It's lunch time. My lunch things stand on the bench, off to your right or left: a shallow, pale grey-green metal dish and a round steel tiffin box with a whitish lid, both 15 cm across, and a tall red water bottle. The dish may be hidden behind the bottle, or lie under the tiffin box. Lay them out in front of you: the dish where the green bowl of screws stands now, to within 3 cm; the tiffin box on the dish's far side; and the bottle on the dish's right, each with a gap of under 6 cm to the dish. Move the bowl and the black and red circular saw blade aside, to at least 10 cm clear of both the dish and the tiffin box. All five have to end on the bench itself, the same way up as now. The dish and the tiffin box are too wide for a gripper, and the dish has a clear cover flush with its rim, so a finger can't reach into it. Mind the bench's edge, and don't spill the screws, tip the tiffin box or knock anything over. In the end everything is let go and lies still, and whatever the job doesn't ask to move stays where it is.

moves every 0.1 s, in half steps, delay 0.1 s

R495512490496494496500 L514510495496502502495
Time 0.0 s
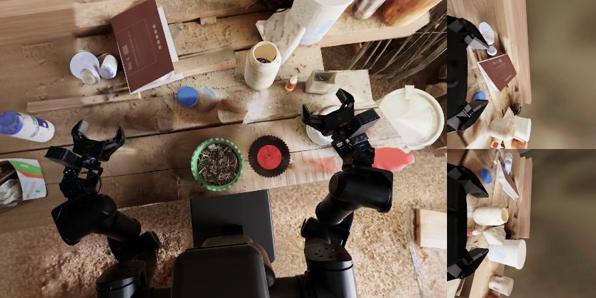C586 R563663303462524589592502539107e575694191 L404664286517524595598501482107e421696176

R492526479493488491500 L529522488494504501495
R489544465487478483500 L546534482492506503490
R486554457484472479500 L554544479488508503492
R488560457484474479495 L562546477486510503487e489498459
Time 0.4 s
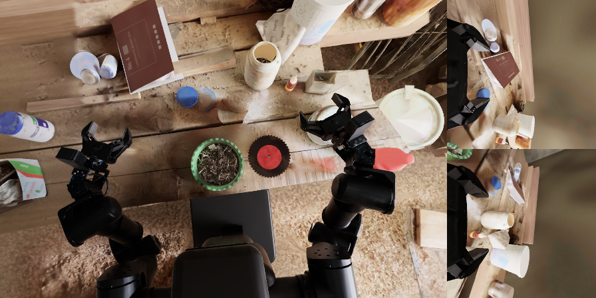C586 R560670297453535581586497551107e582691187 L412669283521530593598502478097e421696172

R487558459484474479495 L560546477486510505491e485496461
R491542469487482485495e548474474 L542532484490506503494
R492540471489482485500 L542532484492506503491
R489546465487478483500 L550538480490508503492
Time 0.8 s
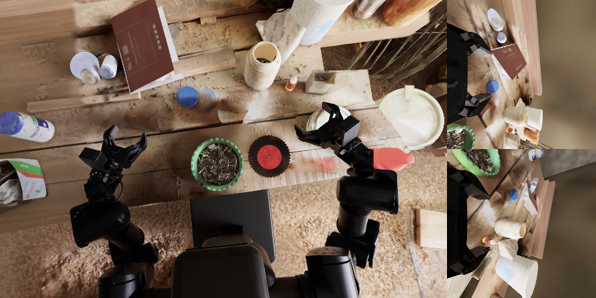C586 R557678290446546570576492564102e593686181 L421676279524537590596502473087e420696167

R492540471489484487500 L544534482490508503494
R492538471489482485500 L544532484490506503491e486494481
R489546465485478483500 L550538480490508503492e486494479
R492538473489482485500 L542532482492508503494
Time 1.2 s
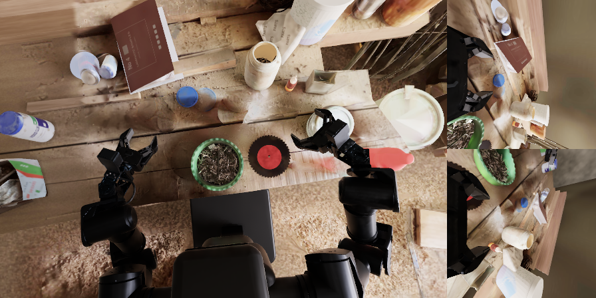C586 R555686284442558558565490575102e600680179 L431684276528544585595502468075e419695163

R490538471489482485494 L542532482490506503491
R489544465485478483494 L552538480488508503492
R490536471489482487500 L544530484492508503494
R492538471489482485500 L544532484492508503491
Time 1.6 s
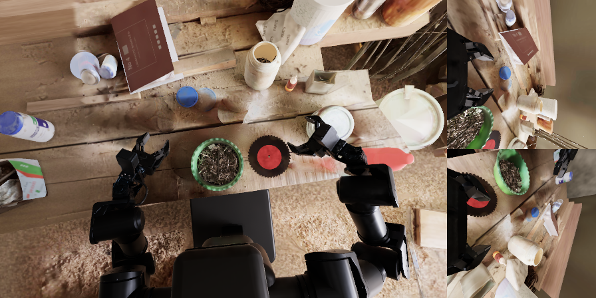C586 R553693278442567546554490584096e607674179 L439690272530550581593502464067e419695161

R489546463485478483500 L550538480490508503492
R492536471489482487500 L544530482490506501494
R492538471489482485500 L544530482490506503491
R489546463487476483500 L552536480490508505492e492498503
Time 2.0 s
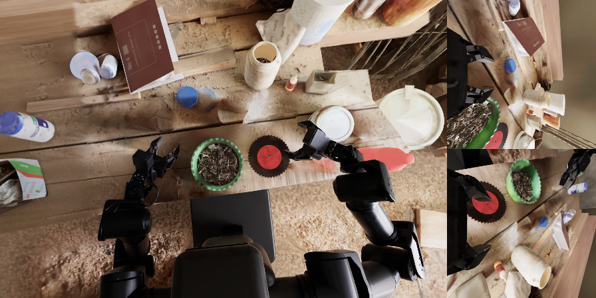C586 R551701272444576533542492590096e612668181 L447697269532557576592501460057e419694160

R491536469489480487500 L544528484492508501494e490498501
R493538469489482485494 L541530485492506501493
R489544465489480483494 L546536484492504503494
R489536469489482487495 L544532484494506501500
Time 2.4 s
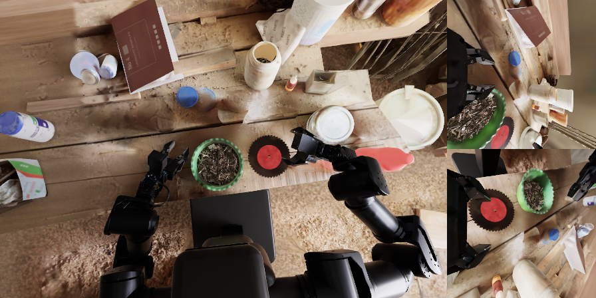C586 R549708266448583520529495595093e616664184 L455702266534561572590501457049e419694160

R492530475493488491500 L533522487496504502500
R494528479497492494500 L525520490
R492528479496494496500 L523516490498502500500
R494524481498494496500 L519514492
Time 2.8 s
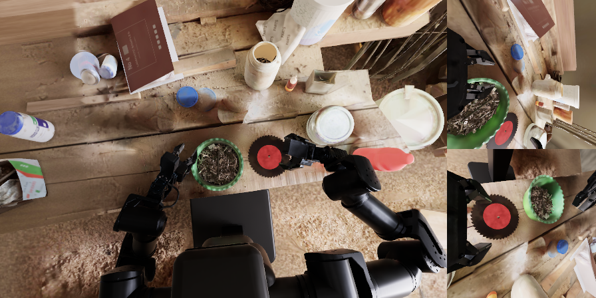C586 R547715261452587511521499598091e618661186 L462707263535563569589501455046e420695159

R495518486 L514512495
R497514486498498498500 L512510495498502500500e494498503
R495512488496498498500 L508508495e492498505
R497512490 L502506498
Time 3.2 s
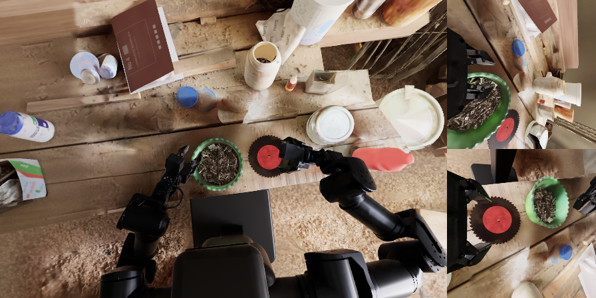C586 R546718258453588509519500598091e618660186 L464709262535564568589500454046e420694158

R497508494500496498500 L506506499
R497510492 L508506497
R499510492 L508506497
R500506496 L504504498
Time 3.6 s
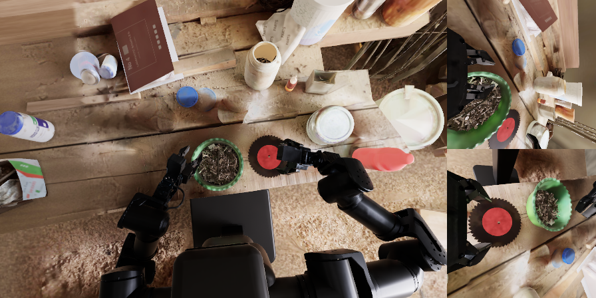C586 R546720257454588509517500598091e618660186 L465709262535564569589501454046e420694158

Le495500508
Le495500508
hold
hold
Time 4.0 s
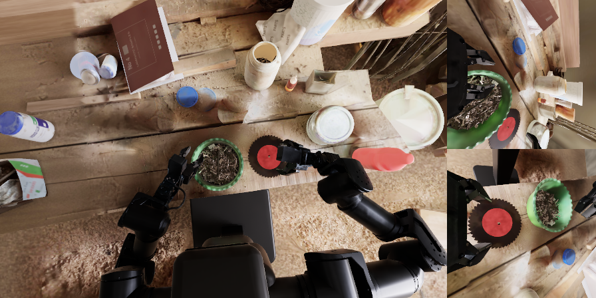C586 R546720256454588508517500598091e618660186 L466710262536564568589500454046e419694157

hold
L494520501498500502500
L488540499496500502500
L490560497488502505500
L492570495483502509500
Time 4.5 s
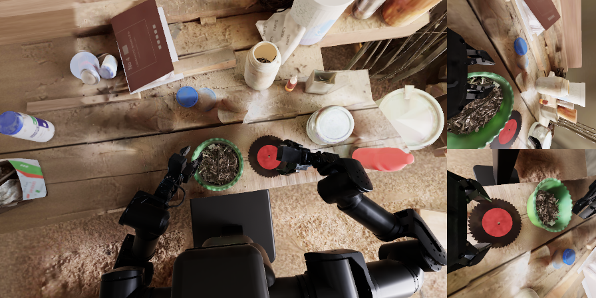C586 R546720256454588508517500598091e618660186 L464715262535566567589500454046e418694157

L484540503490502505500
L471514506
L457500510
L451498512
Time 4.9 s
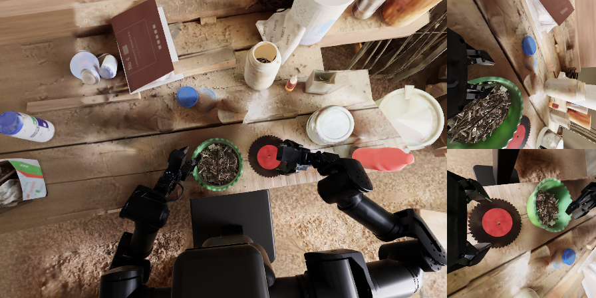C586 R546720256454588509517500598091e618660186 L461722262536570562587498451047e414693159

L428498518
L420498519500496504500
L414502519499494506500
L410502520502496504500
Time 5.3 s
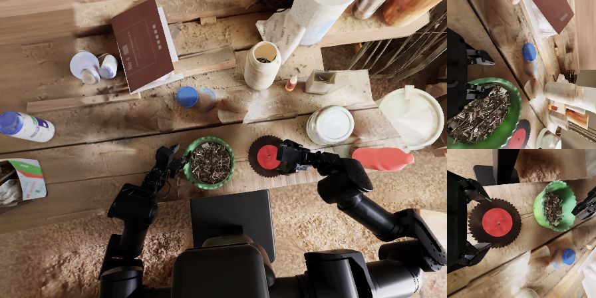C586 R546720256454588509517500598091e618660186 L450721265536570562587498451047e409690159

L437504513e464480497
L435504512500496504500
L429504514
L435504514499494506500
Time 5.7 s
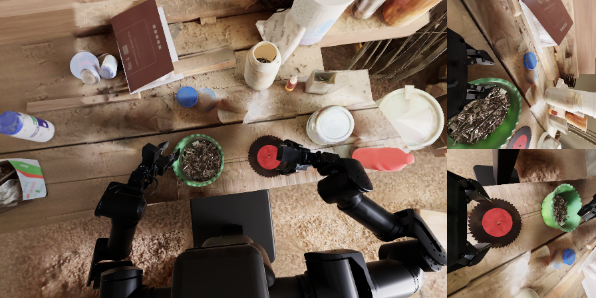C586 R546720256454588509517500598091e618660186 L438720268537569562587498451047e402687158

L433504514499494506500
L431504514
L433504512500496504500
L433504512500496504500
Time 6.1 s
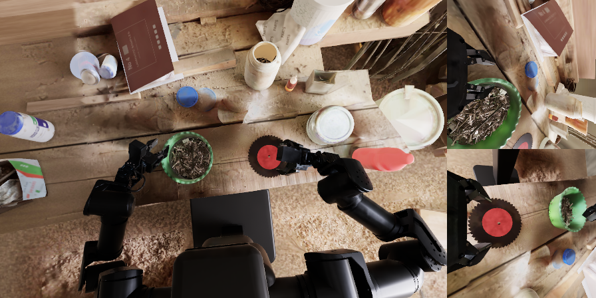C586 R546720256454588509517500598091e618660186 L428720270535570562587499452047e398684159

L431504512
L435504510500494504500
L433504512499494506500
L429504514
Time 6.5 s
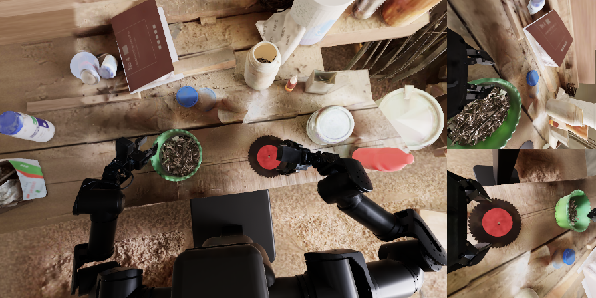C586 R546720256454588509517500598091e618660186 L419720272535570563588499452047e394681159

L435506512498496504500
L431504512498494504500
L429504514
L435504510500496504500
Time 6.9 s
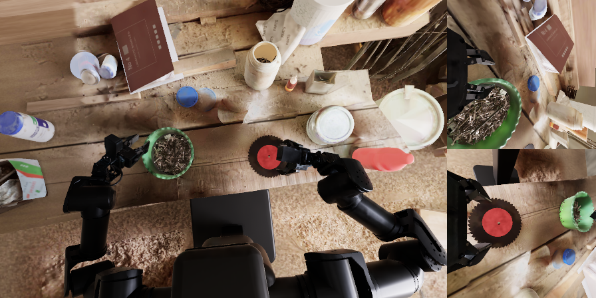C586 R546720256454588509517500598091e618660186 L409720275536570562587498451047e390678160

L431504512499496506500
L431504512
L437504511500494504500
L437504511500494504500
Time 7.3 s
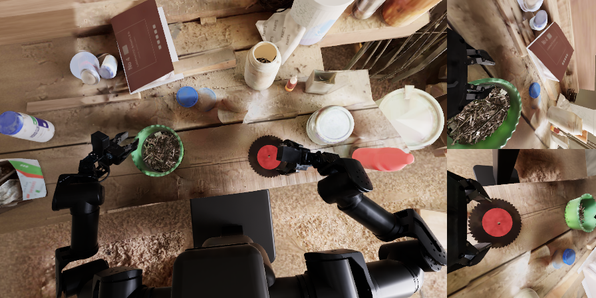C586 R546720256454588509517500598091e618660186 L396720278535570563588500452047e386675162

L443504509
L435506510
L457506506
L466504503
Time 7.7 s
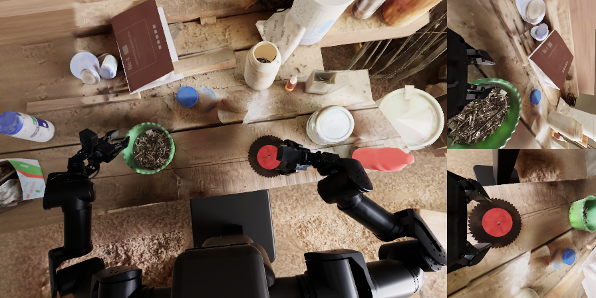C586 R546720256454588509517500598091e618660186 L389720279535570563588499452048e384673164

L468504503
L461506505
L468506503
L474506502
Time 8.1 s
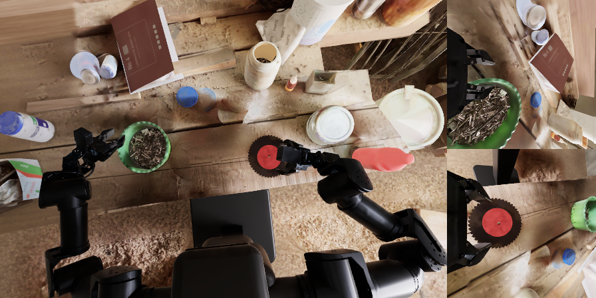C586 R546720256454588509517500598091e618660186 L384720281535570563588499452047e383672166

L476504500
L476506500
L476504502
L476506502
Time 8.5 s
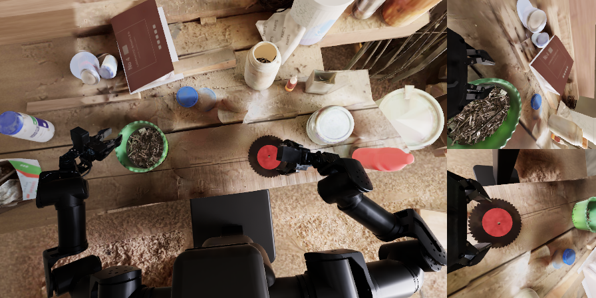C586 R546720256454588509517500598091e618660186 L382720281535570563588499452047e382672166

L480506500
L486506499
L488504497
L490506497
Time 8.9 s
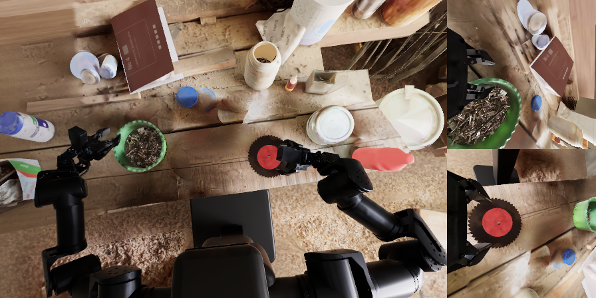C586 R546720256454588509517500598091e617661188 L380720281535570563588500452047e382671167

L490506497
L490504497
L490504497
L490506497
L490506497
L490506497
L490506497
L490504497
L490504497
L490504497
R482508502498500496500 L496498496
R466516503499498494500 L503492492
R445516509501498492500 L505462492
R437520513499498490500 L508436495
R443510511 L508440501
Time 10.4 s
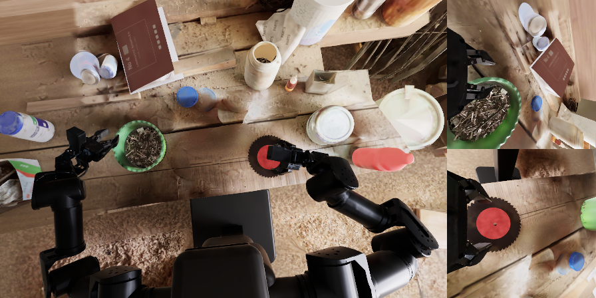C586 R538725256461592506518501598091e613666195 L380713280532571563589500454047e381670166

R445510513500498496500 L512442497504502496500
R441520513501500490500 L516434495506502495500
R439518507499496492500 L512438497508502497500
R439516509499496494500 L519438494513502493500
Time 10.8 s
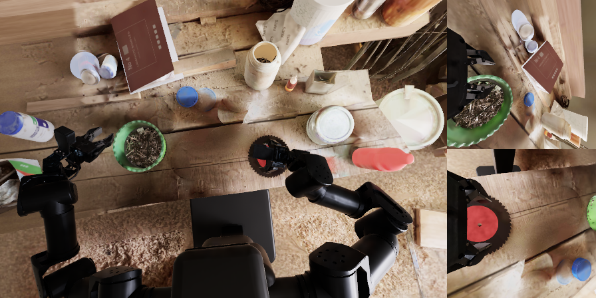C586 R528730258466594505517501599091e604672206 L382702280534568565588501453046e380669164

R443520513501498492500 L523434490515500491500
R445518509501498494500 L521444490515500491500
R457514508501498494500 L519452492513500493500
R467514507 L519458492511502493500
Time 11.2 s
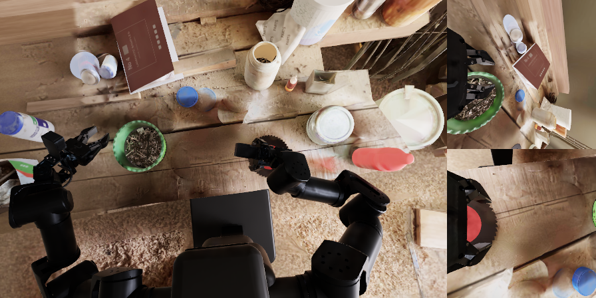C586 R520734259471596505516500599091e596676213 L384691278537560571589501454046e382670161

R471512506500498496500 L517460493508502495500
R478510504 L512468495508500495500
R479506506500500498500 L512474497506502495500
R486504505 L512480497504502496500
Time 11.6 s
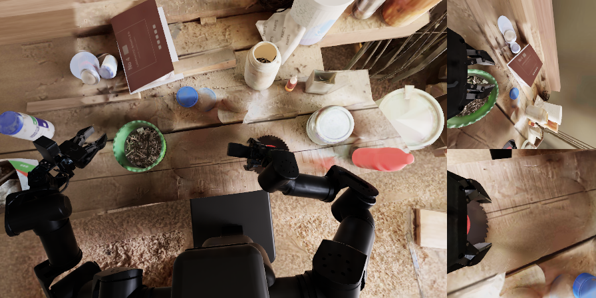C586 R516737260474596504516500599090e591677217 L387684277539554574589500454046e383672160

R490506503500500498500 L508488497
R494510501 L506496499
R494510501500500498500 L506500499
R494510501 L506500499
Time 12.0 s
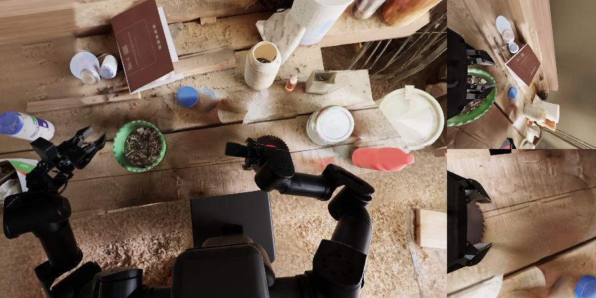C586 R515738260475597504516500599090e589678218 L387683277539554575589501454046e384672160

R494510501498500498500e486512495 L506500499
R496508502e489512493 L506498499
R493506493 L506498501
R497504494
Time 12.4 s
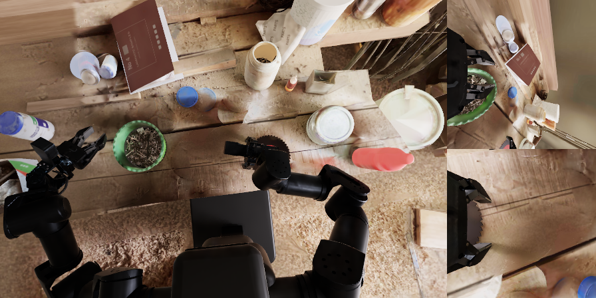C586 R515740261477597505516499599091e587680218 L387682277539553575588501453046e384672160

R497504494
R497504494 L504500498
R497504494 L504500498
R497504494
R497504494
R497504494
R497504494
R497504494
R497504494
R497504494
R497504494
R497506494
R497506494
R497506494
R497506494
R497506494
R497506494
R497506494
R497506494
R497506494
R497504492
R497504492
R497506492
R497506494
R497504494
R497504492
R503504492
R509504491
R519504490
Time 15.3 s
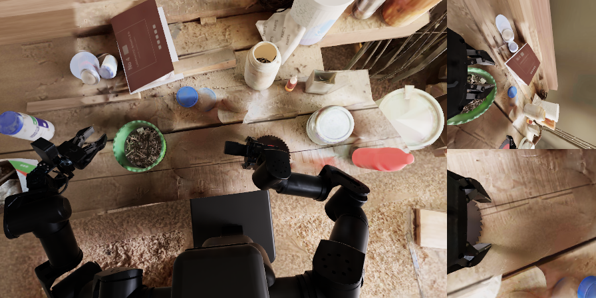C586 R515740261476597504516499599092e588679217 L388682277540553575588500453046e384672160

R529504488
R535504491
R535502491
R541504489
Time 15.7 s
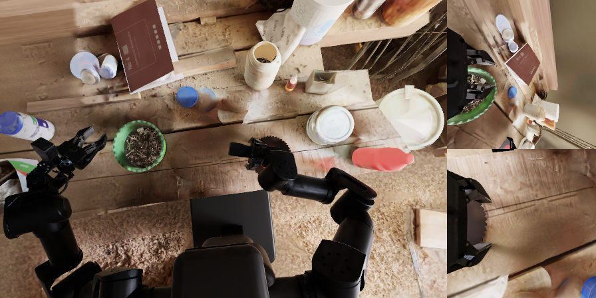C586 R520740260476597504516500599091e593678214 L388682277540553575588500453046e384672160

R545504490
R553504489
R561504487e540488455
R559504487e538486453
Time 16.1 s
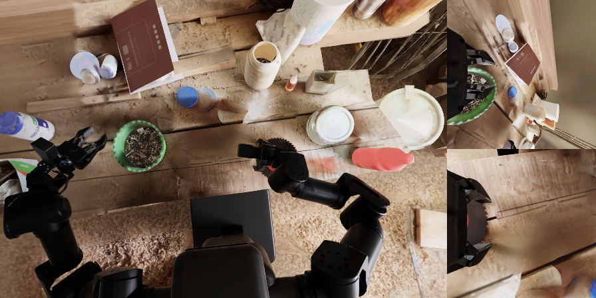C586 R529740259476597504515499599091e599675209 L388682277540553575588500453046e384672160

R550506484
R541504487
R527504490
R523504492
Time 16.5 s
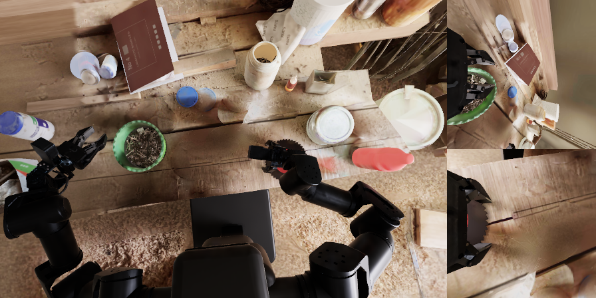C586 R537740257476597504516500599091e605673203 L388682277540553575588500453046e384672160

R521504494
R523504494
R521504494
R521504494
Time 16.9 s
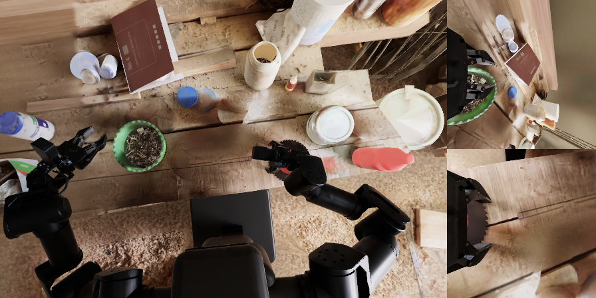C586 R540740257476597504515500599091e607672201 L388682277540553575588500453046e384672160

R519504494
R519504494
R514504495
R510504495
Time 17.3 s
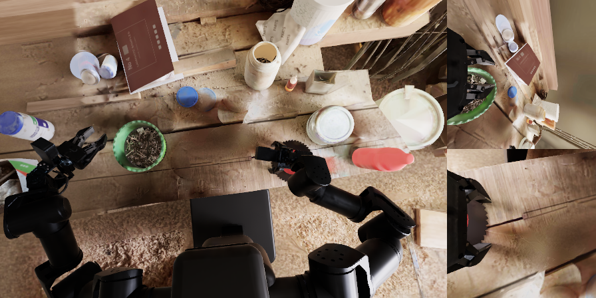C586 R543740256476597504515500599091e609670199 L388682277540553575588500453046e384672160

R506504497
R504504496
R504504496
R504502496
R504504496
R502504496
R502504496
R502504496
R502504496
R502504496
R502502496
R502502496
R494488497501504508500
R486472501503506516500
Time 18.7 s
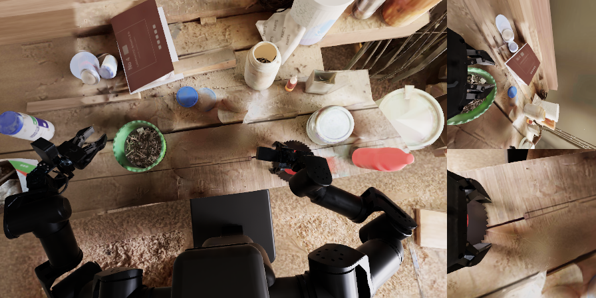C586 R543740256475597504516500599091e609670198 L388682277540553575588500453046e384672160

R482444502506510525500
R483426507509514531500
R508410503511520531500
R534402499512524527500
